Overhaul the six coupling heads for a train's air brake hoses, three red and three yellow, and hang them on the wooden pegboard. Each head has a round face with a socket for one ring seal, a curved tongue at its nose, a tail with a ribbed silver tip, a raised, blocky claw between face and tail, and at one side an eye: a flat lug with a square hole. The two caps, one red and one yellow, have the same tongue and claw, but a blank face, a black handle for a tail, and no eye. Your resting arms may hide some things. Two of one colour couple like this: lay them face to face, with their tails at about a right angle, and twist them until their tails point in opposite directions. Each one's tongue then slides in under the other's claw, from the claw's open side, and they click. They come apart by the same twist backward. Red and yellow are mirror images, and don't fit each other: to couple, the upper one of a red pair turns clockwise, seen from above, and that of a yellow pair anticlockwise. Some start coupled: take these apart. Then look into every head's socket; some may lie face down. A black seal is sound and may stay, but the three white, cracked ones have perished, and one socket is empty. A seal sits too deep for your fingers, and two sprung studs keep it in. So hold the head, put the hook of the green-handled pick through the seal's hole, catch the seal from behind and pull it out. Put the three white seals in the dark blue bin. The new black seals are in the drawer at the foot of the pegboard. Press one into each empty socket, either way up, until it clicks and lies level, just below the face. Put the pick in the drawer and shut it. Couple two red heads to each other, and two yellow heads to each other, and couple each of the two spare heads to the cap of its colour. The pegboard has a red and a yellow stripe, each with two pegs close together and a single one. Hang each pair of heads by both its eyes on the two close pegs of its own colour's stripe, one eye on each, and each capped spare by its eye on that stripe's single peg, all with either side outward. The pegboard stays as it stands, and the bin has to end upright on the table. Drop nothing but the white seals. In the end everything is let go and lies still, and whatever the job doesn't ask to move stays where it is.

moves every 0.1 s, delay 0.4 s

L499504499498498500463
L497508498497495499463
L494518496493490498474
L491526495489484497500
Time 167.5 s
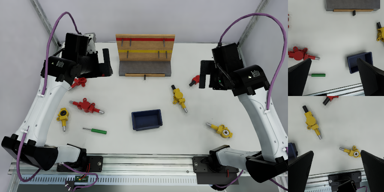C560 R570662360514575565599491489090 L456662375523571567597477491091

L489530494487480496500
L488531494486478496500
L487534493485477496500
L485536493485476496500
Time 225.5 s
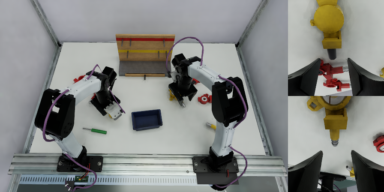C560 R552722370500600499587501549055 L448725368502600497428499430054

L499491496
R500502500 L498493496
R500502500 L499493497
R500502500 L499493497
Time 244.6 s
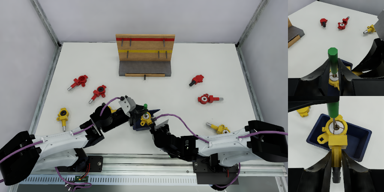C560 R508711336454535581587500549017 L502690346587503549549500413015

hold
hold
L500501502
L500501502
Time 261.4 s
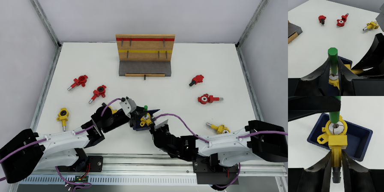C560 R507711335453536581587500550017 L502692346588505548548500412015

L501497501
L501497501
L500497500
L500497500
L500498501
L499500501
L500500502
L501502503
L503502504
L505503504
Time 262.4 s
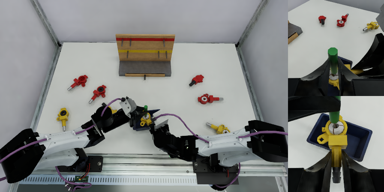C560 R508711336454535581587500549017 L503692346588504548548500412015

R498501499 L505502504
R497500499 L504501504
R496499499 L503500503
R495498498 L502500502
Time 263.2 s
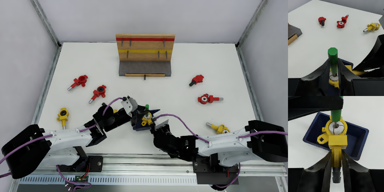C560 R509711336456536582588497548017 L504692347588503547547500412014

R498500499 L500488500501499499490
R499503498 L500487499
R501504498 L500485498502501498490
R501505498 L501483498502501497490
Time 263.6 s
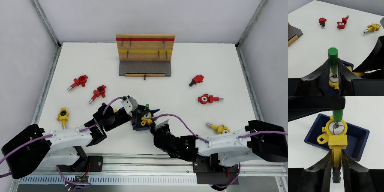C560 R508710336455534582588500548017 L504691348588503548548500412014

R502506498499499497490 L501482497502501496490
R503507498499499497490 L501480497503501495490
R504507499499500496490 L501476497504501494490
R505507499499500496490 L500472497505501493490
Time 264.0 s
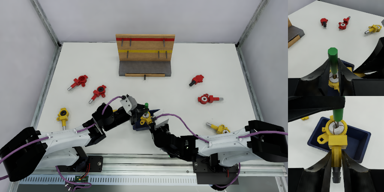C560 R507709336454533582588502548017 L503690348587503549549500413014

R505507499499500496490 L499467497506501491490
R505507499499500496490 L498462496507501489490
R505507499499500496490 L497459495507501488490
R505507499499500496490 L496458495507501487490
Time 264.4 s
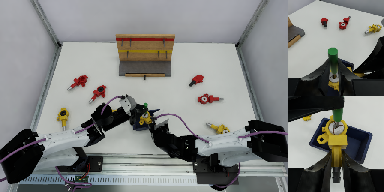C560 R506709336453533582587502549017 L502689347587503549549500413014

R504506500499500497490 L496462495506501488490
R503504500 L497467496505502489490
R502502500 L499473496504502491490
L501477496504502493490
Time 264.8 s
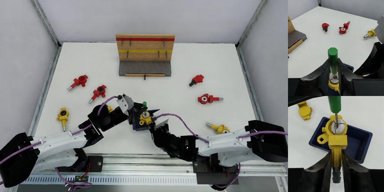C560 R507710336454534582587501549017 L501683347587496549549501413014

L502478495504502493490
L502478494504503493490
L502478495504503493490
L502478495504503493490
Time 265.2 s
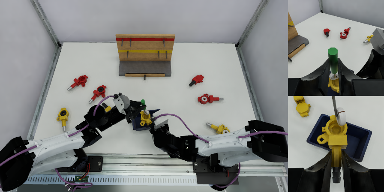C560 R508711336454535581587499549017 L500681347586493550550500414015

L502479495504502493490
L501482497504501494490
L501486498503501496490
L501492500
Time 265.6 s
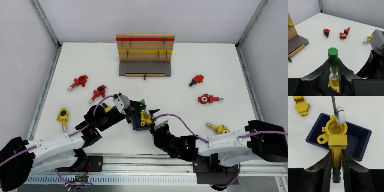C560 R508711336454535581587499549017 L500680346587492549550500413015

L501496500
L501498500
hold
hold
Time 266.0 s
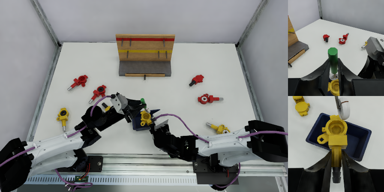C560 R508711336454535581587499549017 L500676346586486548549500413015

hold
hold
hold
hold
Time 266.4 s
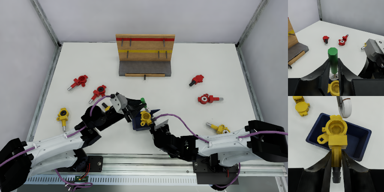C560 R508711336454535581587499549017 L500675346586485548549500413015

R503499494 L500502500
R507499488
R517497479501502500490
R527496473501505499490 L500502500
R538490489501512497490
R546486508501518495490
R544487520501520494490
R542486528502521495490
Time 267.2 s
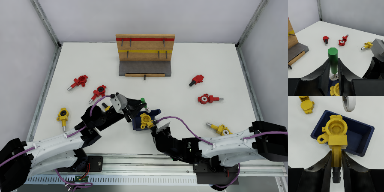C560 R509709329450535579585503552017 L500675346586485548549500413015

R540487531502522496490
R538489531502521496490
R536497530502520496490 L499504500
R533504528502519497490 L497506500
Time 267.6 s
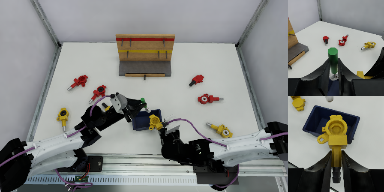C560 R519707330461537584591504541017 L500675346586485548549500413015

R533510528502519497490 L496508499
R533521526501517497490 L493515498499500501490
R531530524501516496490 L490521497
R526531522501514497490 L487525497499500502490
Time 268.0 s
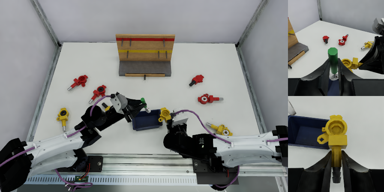C560 R530707339478538590597503523017 L500675346586485548549500413015

R516530516502510498490 L484528496
R509529513502507500490 L483527495500500501490
R502526508503503501490 L486531496499501503490
R500522507503502501490 L491531497497501505490
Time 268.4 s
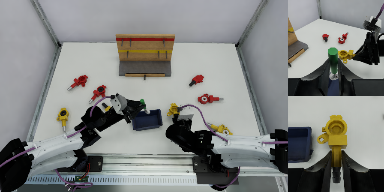C560 R540716346496540592600499505017 L499679346587488548549500413015

R497515505503501502490 L499531500495501509490
R496509505503501502490 L504536501493501513490
R497505504 L508537504491501517490
R500505503 L511534506490500520490
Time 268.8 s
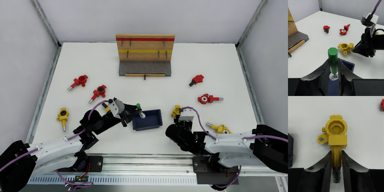C560 R543725348501540591600498500017 L495687345587492549549500413015

R502504502 L513526508490500522490
R503504501500501497490 L513526506489500524490
R504504500500500496538 L510531506488500526490
R505504500500500496538 L507536505487499527490
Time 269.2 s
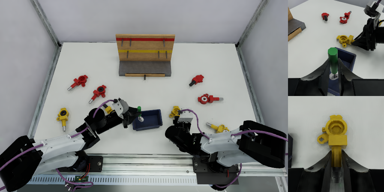C560 R542728349500539592600502499017 L496696347587506549549498413015

R505504500500500496534 L503535502488499524490
R506505500499500495500 L500531500491500520490
R505504500499501495500 L497523497494500514490
R504503500499501496500 L496516497497500509490
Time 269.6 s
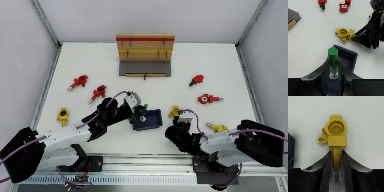C560 R541728349499538593600504499036 L502698350585526546548498412015

R503489500 L496510497499500505490
R502475500 L498506498500500503490
R500461501 L499496499
R497453503 L499487499
